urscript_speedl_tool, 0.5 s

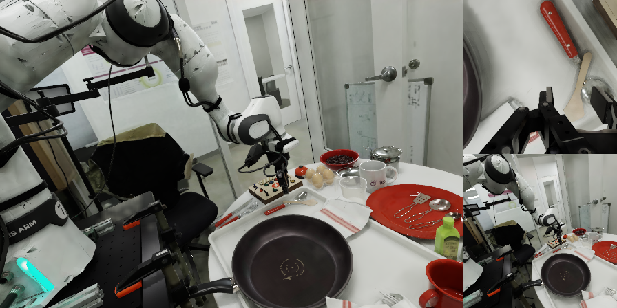R 83 450 731, 2 100 -1, 26 0 97, 45. Camera 548, -10 34 93, 96 27 0

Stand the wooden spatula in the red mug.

speedl(in_tool([-0.095, 0.036, 0.060, 0.01, 0.00, 0.45]), a=5)
rq_move(116)
